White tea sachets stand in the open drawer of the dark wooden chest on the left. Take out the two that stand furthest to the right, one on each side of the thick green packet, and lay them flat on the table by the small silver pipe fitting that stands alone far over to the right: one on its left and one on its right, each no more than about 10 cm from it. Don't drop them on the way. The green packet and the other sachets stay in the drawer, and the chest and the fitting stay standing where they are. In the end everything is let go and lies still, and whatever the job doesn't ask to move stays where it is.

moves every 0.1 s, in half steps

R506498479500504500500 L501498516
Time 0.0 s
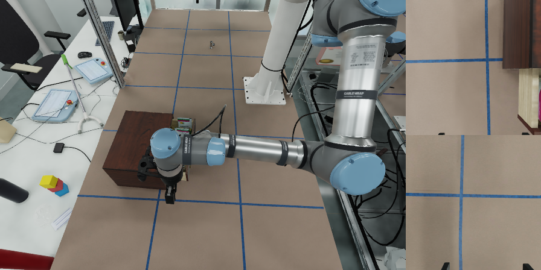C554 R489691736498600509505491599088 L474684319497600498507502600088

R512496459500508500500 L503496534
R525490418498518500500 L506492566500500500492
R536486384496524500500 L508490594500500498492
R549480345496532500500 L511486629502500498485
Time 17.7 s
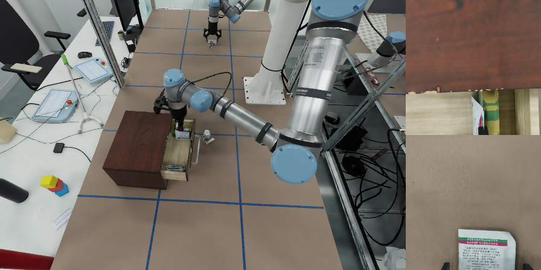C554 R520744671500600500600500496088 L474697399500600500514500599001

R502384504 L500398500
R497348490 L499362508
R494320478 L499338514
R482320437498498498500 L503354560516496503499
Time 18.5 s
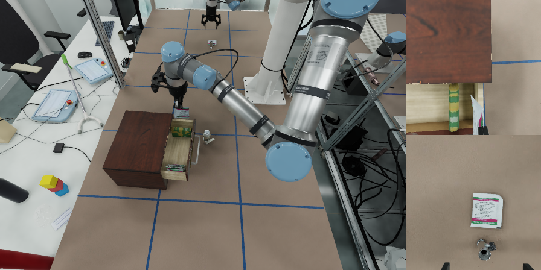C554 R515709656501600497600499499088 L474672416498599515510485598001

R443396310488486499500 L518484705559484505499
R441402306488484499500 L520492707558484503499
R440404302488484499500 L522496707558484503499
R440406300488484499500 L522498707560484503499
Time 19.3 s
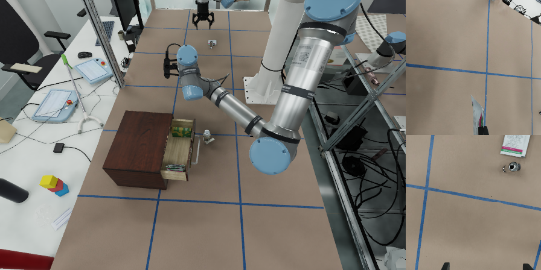C554 R500687609503599487599499512088 L478672465489580559498441580001

R440408300490484499500 L520494709561484505499
R440408300490486499500 L518494709561484505499
R440408300488486499500 L518494709561484505499
R440408300488486499500 L518494709560484503499
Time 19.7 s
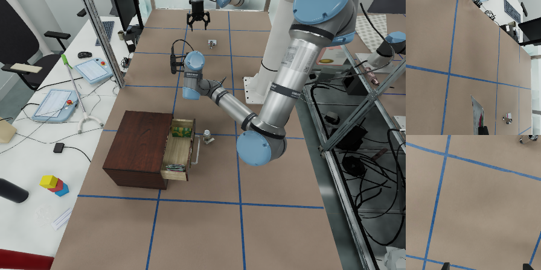C554 R494678588504599484598499518088 L480672487483565574496425566001

R440408298488484499500 L518494707560484503499
R443412306488484497500 L517494697558484503499
R445414312490484497500 L516494685554484503499
R451424334490486499500 L514494661549486504499
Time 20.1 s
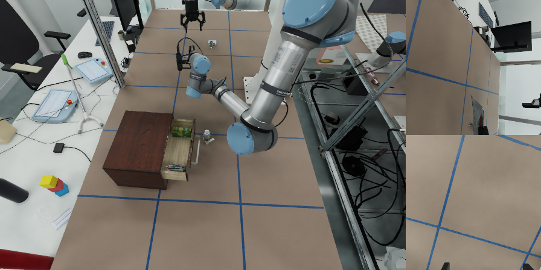C554 R485666561506597478597500525088 L482672514476543587493410542001

R457432353492488499500 L512494641542488502499
R468446384494492499500 L510494612532490503499
R474458410496494498500 L508494588526494502499
R485472439 L505496558516496501499
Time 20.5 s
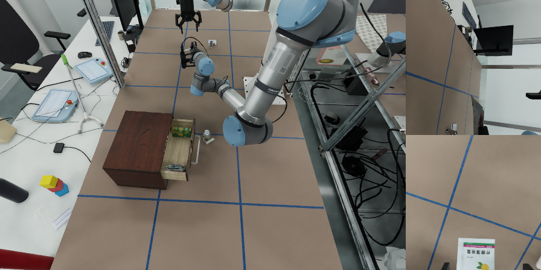C554 R481659546507597476596500529088 L483671529472529592492404528001

R491482463 L503496536510498501499
R496490480 L500496520
R499494490 L499496510
R500498496 L499496506
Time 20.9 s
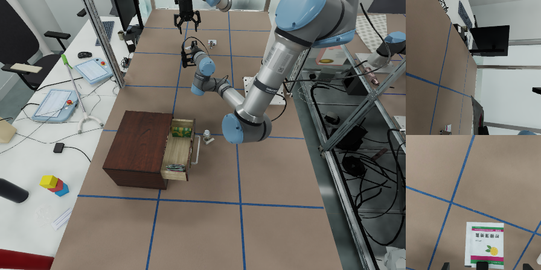C554 R480657543508597476596500529088 L483671532472526592492403525001

L500496504
L500498502
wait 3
R504522498
R508542495
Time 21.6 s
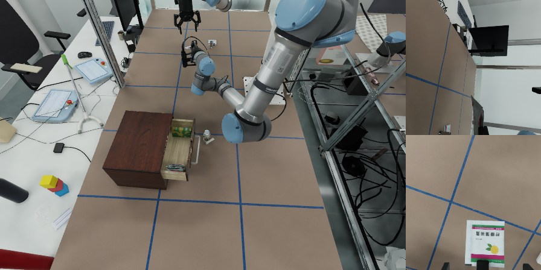C554 R480658542508597475596500530088 L483671532471526592493403525001

R513570489
R515594487
R515600485
R513598485
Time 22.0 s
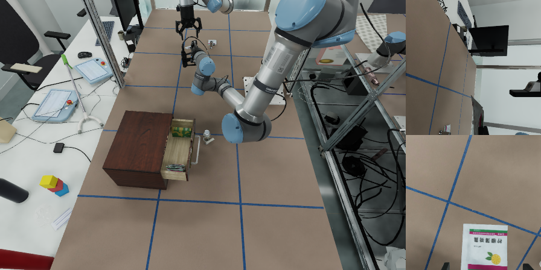C554 R482667541508597475595500530088 L483671532471526592493403525001

R511586485
R507576485
R505554490
R501536494
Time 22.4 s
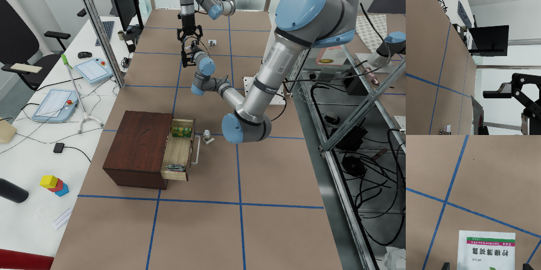C554 R483676539508597475595500530088 L483671532472526592493403525001

R502522498500500500460
R500512500500500500460
R500508502500500500460
R498506502
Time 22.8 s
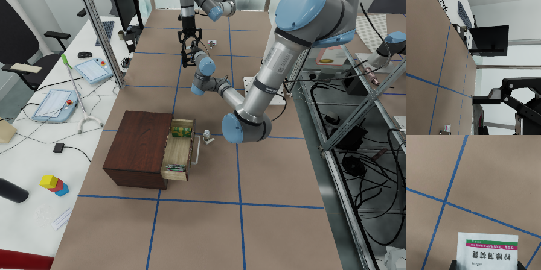C554 R483678538508597475595500530071 L483671532472526592493403525001

R498504502500500500460
R500504502500500500460
R500502502500500500460
R500502502500500500460
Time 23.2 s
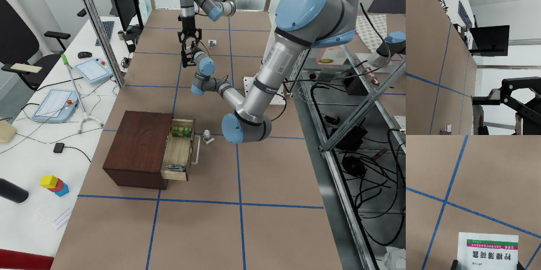C554 R483678538508596475595500530069 L483671532472526592493404525001

hold
hold
L500496500502500500531
L500496500500500500531
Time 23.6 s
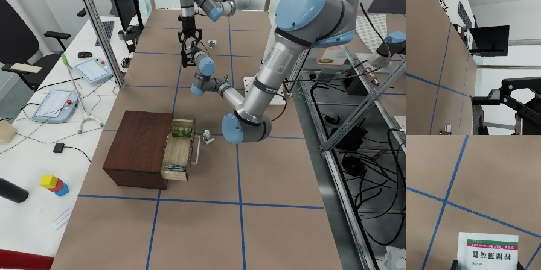C554 R483678538508596475595500530069 L483671532471526592493403525001

R496508522 L505494486500500500531
R492514543 L508490471500500500531
R493528581502504500490 L514490453500500500528
R496536611504506502490 L517488438498500500514
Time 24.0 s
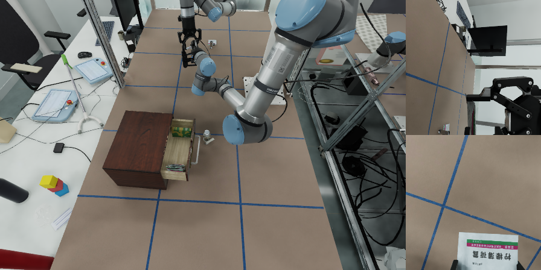C554 R483680543508597475596499530069 L484670529472525593493403524032

R517556643508510501490 L520486430498500500525
R539572665510514503490 L522484426498500498526
R560584679514518503490 L521484424498500498540
R573592686516522503490 L521486424498500498539
